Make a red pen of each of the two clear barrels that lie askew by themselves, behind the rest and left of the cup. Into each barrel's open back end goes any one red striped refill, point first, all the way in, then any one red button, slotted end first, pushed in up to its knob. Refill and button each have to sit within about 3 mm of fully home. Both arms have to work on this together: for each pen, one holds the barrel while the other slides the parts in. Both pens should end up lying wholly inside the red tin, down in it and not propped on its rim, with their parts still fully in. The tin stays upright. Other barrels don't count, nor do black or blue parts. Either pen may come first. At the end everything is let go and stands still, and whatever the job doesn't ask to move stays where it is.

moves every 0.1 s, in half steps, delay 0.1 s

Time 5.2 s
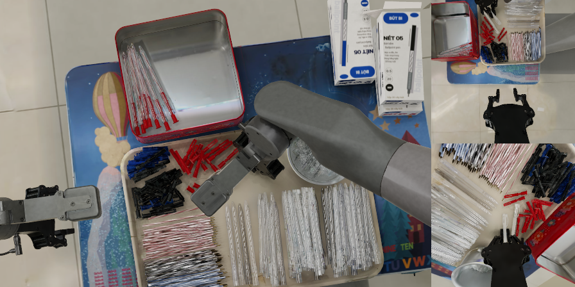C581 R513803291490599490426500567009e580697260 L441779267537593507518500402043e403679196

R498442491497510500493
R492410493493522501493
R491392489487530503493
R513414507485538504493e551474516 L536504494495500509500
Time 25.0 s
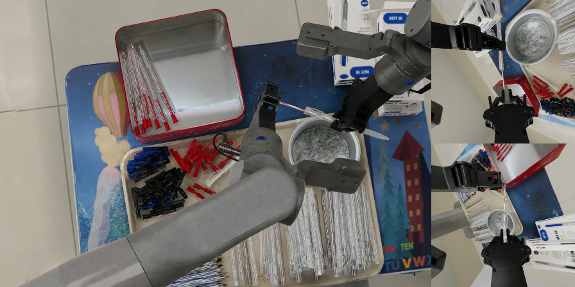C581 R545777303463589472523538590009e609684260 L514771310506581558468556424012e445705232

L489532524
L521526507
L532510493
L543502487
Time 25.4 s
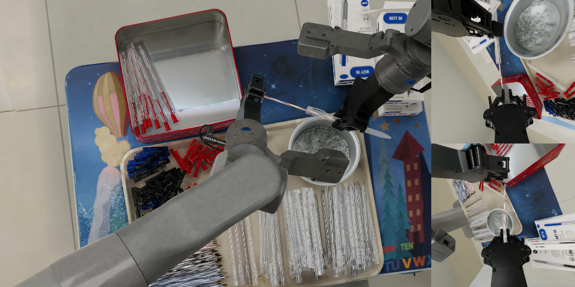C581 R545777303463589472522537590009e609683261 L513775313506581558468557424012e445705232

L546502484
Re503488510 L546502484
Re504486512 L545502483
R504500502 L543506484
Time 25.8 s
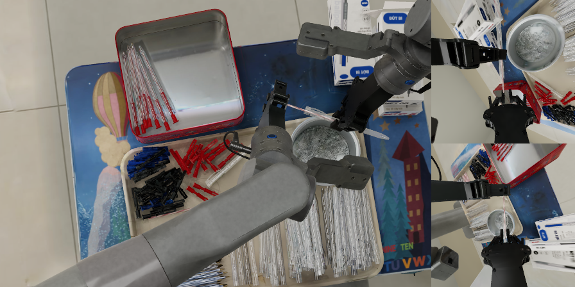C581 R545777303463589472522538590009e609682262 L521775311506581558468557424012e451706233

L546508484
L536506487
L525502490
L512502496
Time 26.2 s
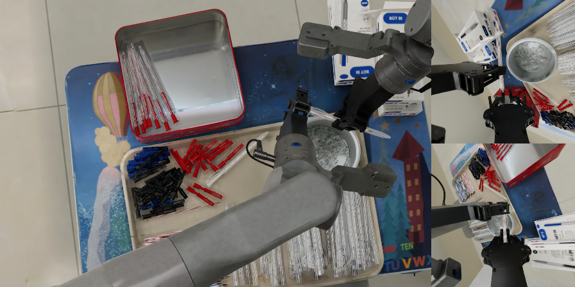C581 R545777303463589472522537590009e610681262 L528777308506581558468556424012e457706233

L508502497
L474490493497498500500
Re502490509 L443478486494494499500
R500492500505500516493e523488490 L424494461479480496500
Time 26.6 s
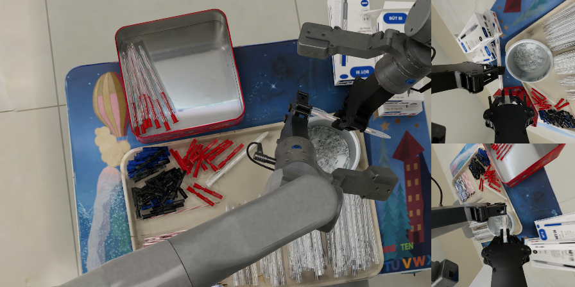C581 R545777303463589472522538590009e611681261 L524775306505583556470554422012e454706231

R504484502512500534493 L423512438467470493500
R510482497512502541493 L426520426461466492500
R509484493511500543493 L425522427461464492500
R509488493510502535493 L426522428461464492500
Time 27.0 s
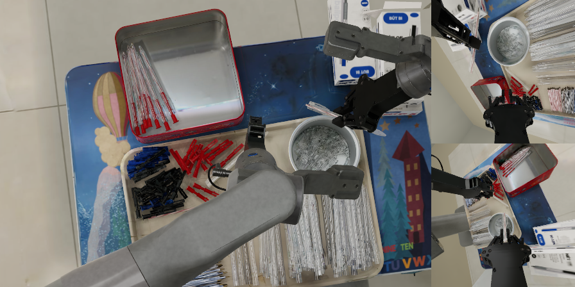C581 R544772304439576480510534594009e616679257 L509778292499595532493532405012e445706227

R511494494507502525493 L426522426461464492500
R506498495503500513493 L429536429464466493500
R505502496 L429552429465468494500
L446570444476480499500
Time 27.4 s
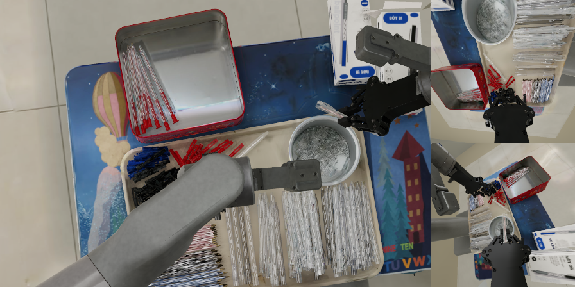C581 R546771304430570483507531595009e618680253 L496784278500600508515508402012e439706222

R500502497 L463578463489490499500
L485564474494496499500
L491548482
L499524493
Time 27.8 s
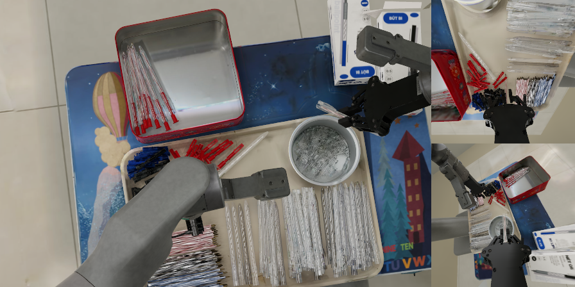C581 R546771304430569483507531595009e618680253 L489798272500600500522500402012e440707215

L501508494
L504500499
hold
hold
hold
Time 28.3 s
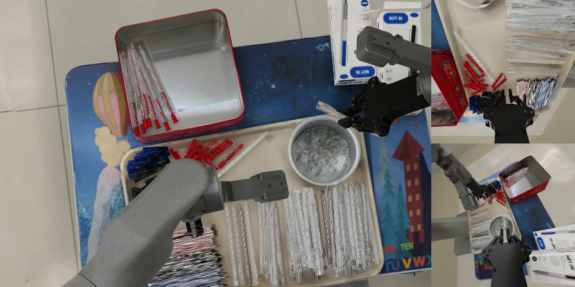C581 R546771304430569482507532595009e618680253 L489800271500600500522500403012e441708215

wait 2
L503508500
L503516500
L502516499
L500512500
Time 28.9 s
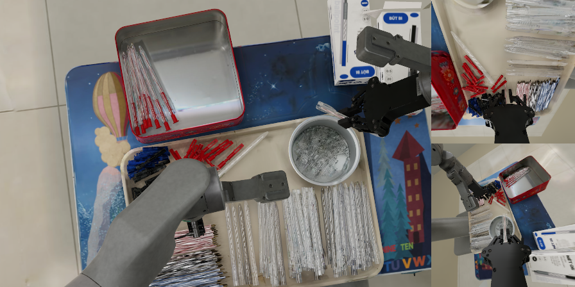C581 R546771304430569482507532595009e618680253 L489802271500600500522500403012e442708215

L500508500
L500506500
L502504493
L503502488
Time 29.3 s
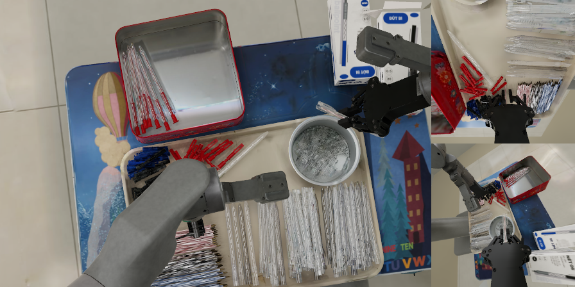C581 R546771304430569482507532595009e618680253 L489803271500600500522500403012e443708215

L503500485
L502498486
L500500484
L500500484
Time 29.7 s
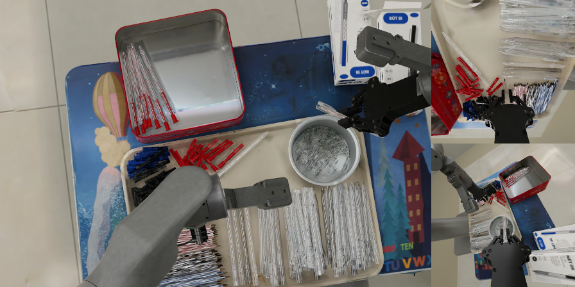C581 R546771304430569482507532595009e618680253 L491803268500600500523499403012e443708213

L499500488
L498500497
L496492501
L495482504
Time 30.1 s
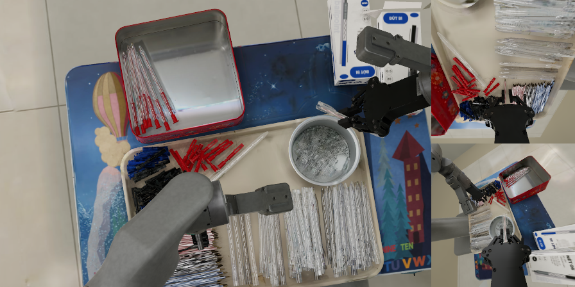C581 R546771304430569482507532595009e618680253 L491803266501600499523499403012e443708212

L495482507498518501500
L495486509497538502500e477490533
L492490516497552502500
L495494519494556502500
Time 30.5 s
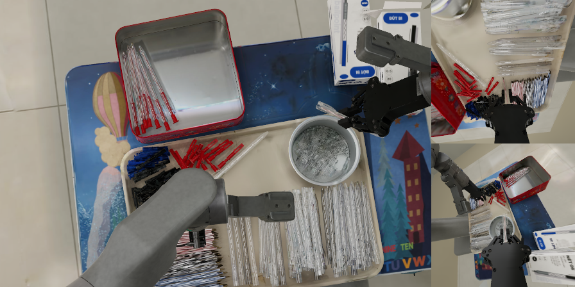C581 R546771304430569482507532595009e618680253 L491800267500600497504497400012e440707216

L490496523494556505500
L493496526495558504500e484476571
L496498524494554502500e487476568
L490498526495550504500
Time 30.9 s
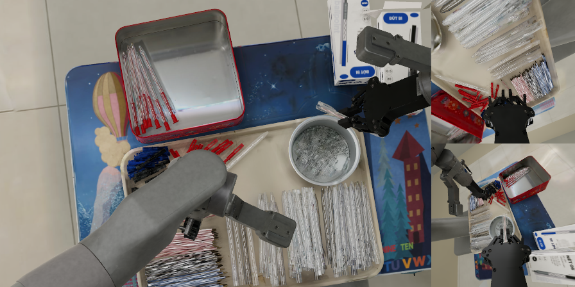C581 R546771304430569482507532595009e618680253 L491799270497600492463492407012e437704228

L492498519497540502500
L497498515498530501500
L496498508500516503500e497486528
L498498504e495490519
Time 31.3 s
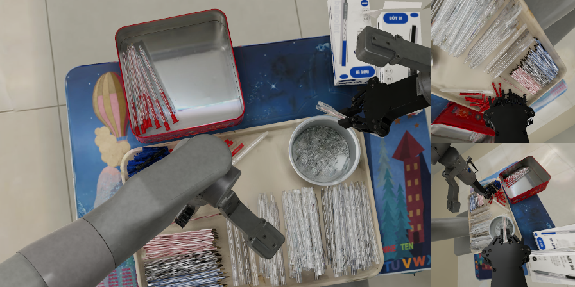C581 R546771304430569482507532595009e618680253 L490799273494599490441489420012e437701235

L495498504
L496500501
L496500501
L496500501
L496502501
L496502501
hold
L499506506500496500500
L502510509500492500500
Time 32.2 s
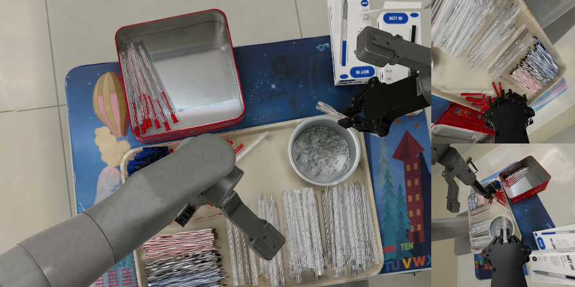C581 R546771304430569482507532595009e618680253 L490799273493599491440489421012e437700238

L504506505
L504502502e502496509
L503506500e501494512
L500512503
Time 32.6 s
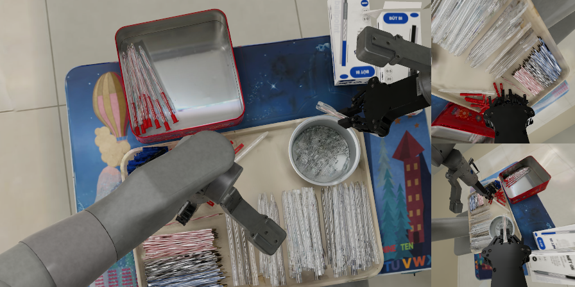C581 R546771304430569482507532595009e618680253 L490801274494599490443489419012e438700238

L500508500
hold
hold
hold
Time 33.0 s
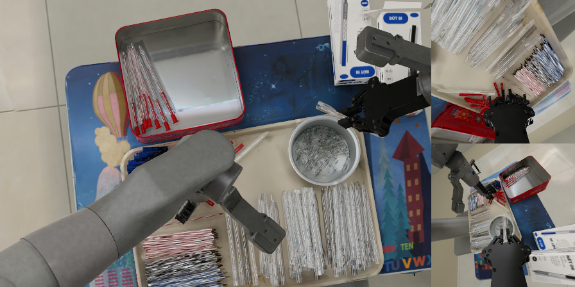C581 R546771304430569482507532595009e618680253 L490802275494599491443489419011e438700239

L501502492
L502500486
L500500480
L496502482
L497502490e492492509
L498500494e494492512
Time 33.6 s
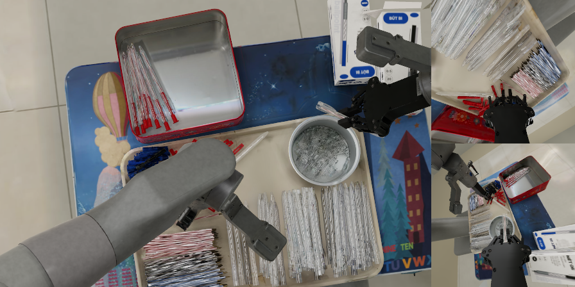C581 R546771304430569482507532595009e618680253 L491802272494599491443489419011e437700238

L494494499
L494488499
L496490511508500497500
L497494522512500493500
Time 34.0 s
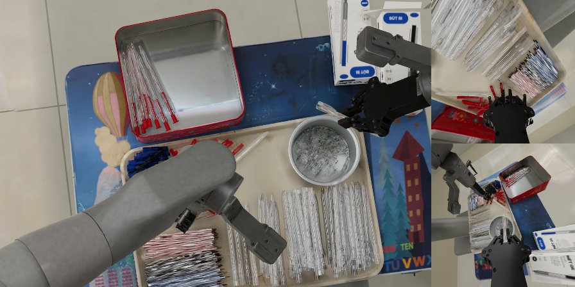C581 R546771304430569482507532595009e618680253 L491801271495600492442490419011e435698239

L495496519512500493500e474486503
L496496518511500491500e475486504
L494496512508500497500
L495498504
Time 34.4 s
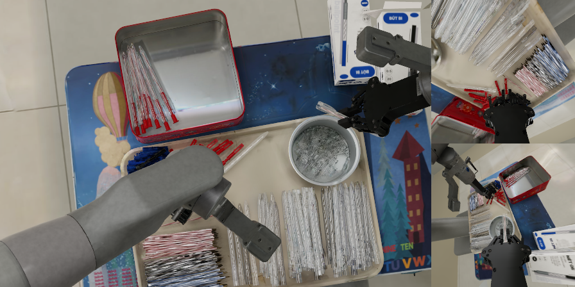C581 R546771304430569482507532595009e618680253 L490800275500600500442500418011e431697239

hold
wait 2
L502508499
L503518498500496500500
L503520495
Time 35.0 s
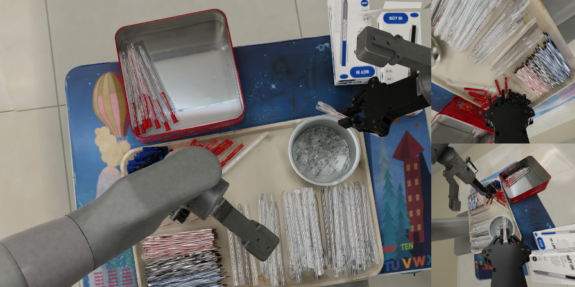C581 R546771304430569482507532595009e618680253 L490801275500600501443500418011e431697239

L502516496
L503506500
L504502499
L504500499
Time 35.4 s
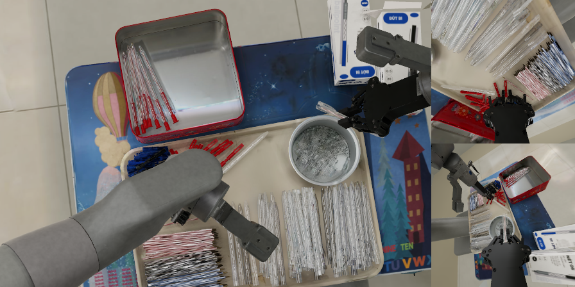C581 R546771304430569482507532595009e618680253 L490803275500600500444500417011e433698238

hold
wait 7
R499508498494500482493 L501502502500500500489
R497516500490500465493 L501502502500500500489
R489512506491498459493 L500502500500500500495
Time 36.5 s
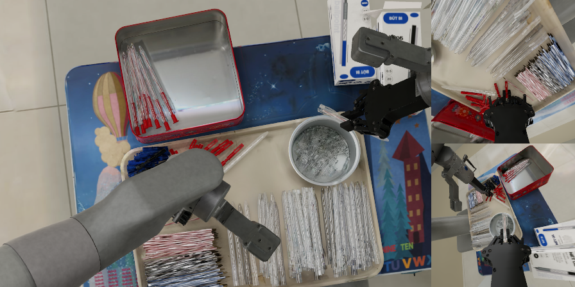C581 R547773303437575480512535593009e617680254 L490804275500600500444500417006e433698238

R489514506489498457493 L500500500500500500495
R489510506490500465493 L500470500504498499495
R489506506492498473493 L500440500508494497495
R495502507497498487493 L505414513518488494495
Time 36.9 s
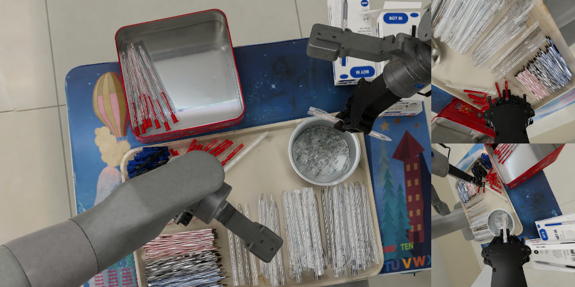C581 R546777303462588472522538590009e612680261 L491798274501600502446503416006e430697237

R497500505 L512398529528482491495
L535418554533478490495
L553448578534476488495
L566462591536478487495
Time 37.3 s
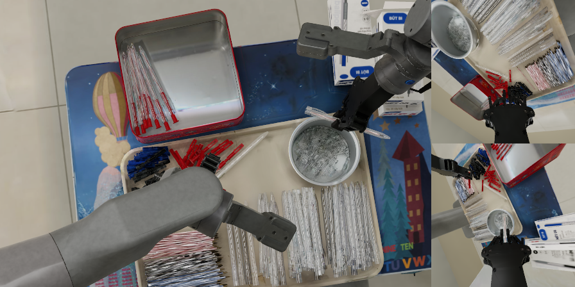C581 R545777303463589472522538590009e610680263 L495783284505597523458523412006e426695235

L566468591534478488495
L563470587531476488495
L562470586531478488495
Re502490509 L563478565525482490495
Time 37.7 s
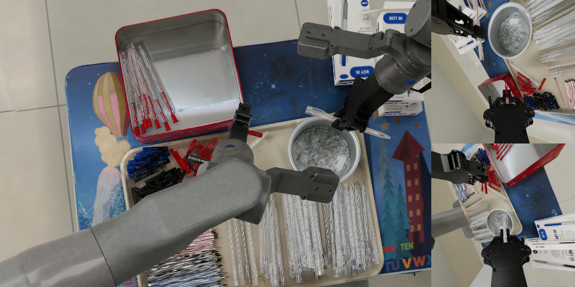C581 R545777303463589472522537590009e610680263 L509776303507588548476548416006e436700236

Re502490509 L563486542518486494495
R504498505 L554496514509492498495
R501498504 L543504497
L524504491e523510487
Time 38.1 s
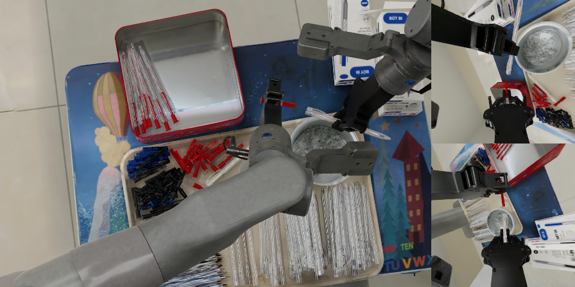C581 R545777303463589472523538590009e610679264 L520773311506581558485558420006e448704236

L508502497e509508485
L500504497
hold
hold
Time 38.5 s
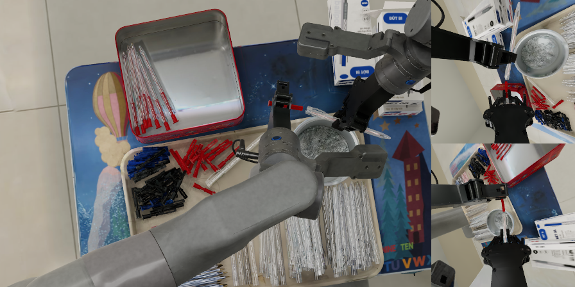C581 R545777304463589472522537590009e610679264 L523774310506581558485558420006e451705235

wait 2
L502500499
L506500498
L507502499
L506502498
L506500498e507506487
L506500498e508508484
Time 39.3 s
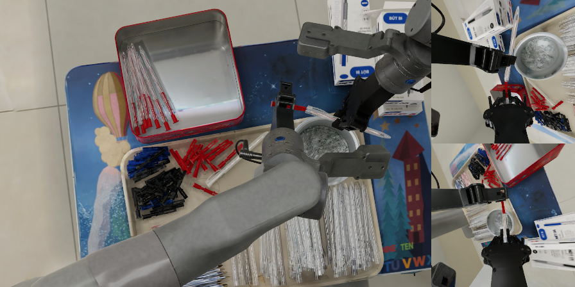C581 R545777304463589472522537590009e610678264 L524774310505581558485558420006e453705234

L503504495
L502502496
hold
L503502498
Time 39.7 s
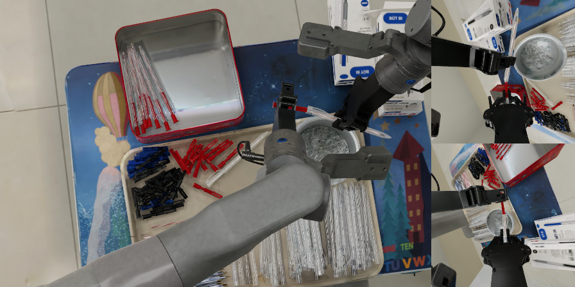C581 R545777303464589472523537590009e610678264 L524774310505581558485558420006e454706233

L503502498
L502502496e503506485
L502500499501508504495e501502494
L506498501501512507495
L504498502501508504495
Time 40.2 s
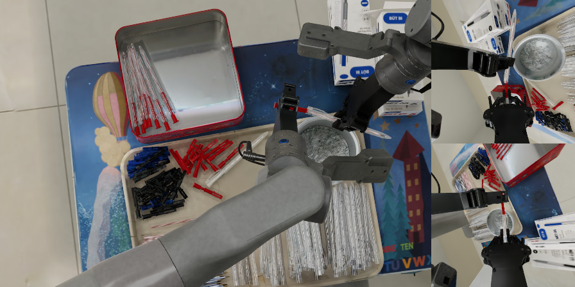C581 R545777303464589472522537590009e610678264 L525774309506581558482558421006e454706232

hold
hold
hold
L501498502501508507495
L505496503500514510495
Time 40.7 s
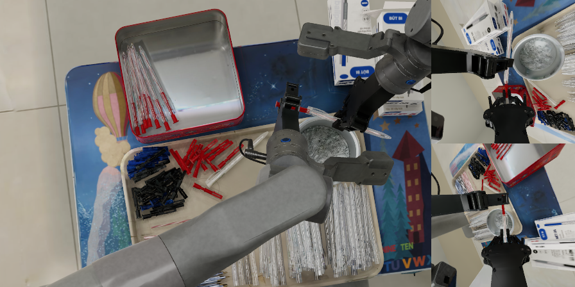C581 R545777303464589472522537590009e610678264 L525774310506581558478558422006e454706233

L510498503502514509495
L511498501502510506495
L516500498
L521502494
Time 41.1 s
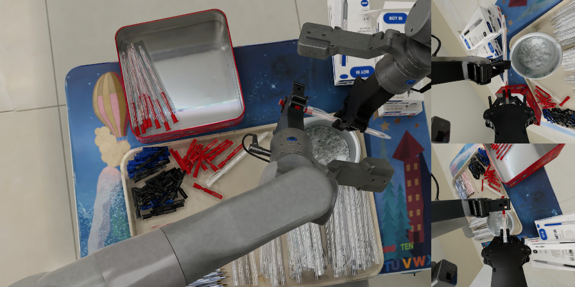C581 R545777303464589472522537590009e610678264 L527774310506581558469557424006e454705236

L516502495
L510502497
L504500499
hold
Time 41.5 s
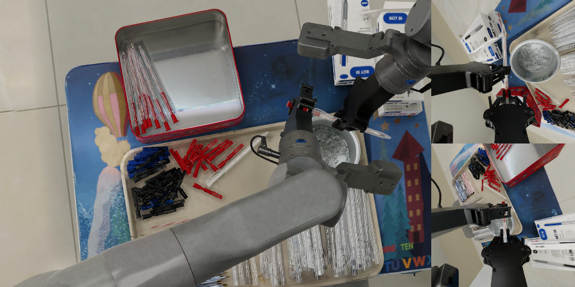C581 R545777303464589472522537590009e610678264 L530774309507581558468557424006e456705236

hold
hold
L502500499500500500514
L502500499500500500506
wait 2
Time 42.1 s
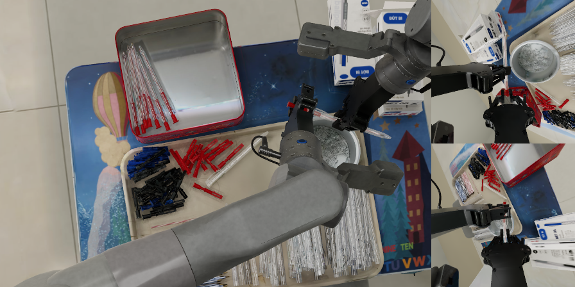C581 R545777303464589472522537590009e610678264 L530774309507581558468557424013e457705236

hold
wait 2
L495490494
L493478488
L461488495
